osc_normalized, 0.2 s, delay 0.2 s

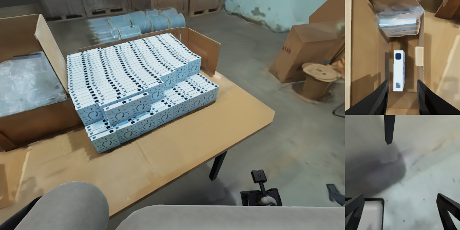R 324 -271 -140, 55 -10 -83, 5 -99 15, 89. L 251 686 183, 31 36 -88, 65 -76 -9, 35. Base. Camera 68 60 588, 70 1 -72, 1 -100 0

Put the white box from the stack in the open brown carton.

[0.000, 0.000, 0.000, 0.000, 0.000, 0.000, -0.99, 0.044, -0.023, 0.115, 0.015, -0.027, -0.017, -0.01, 0.000, 0.000, 0.000]
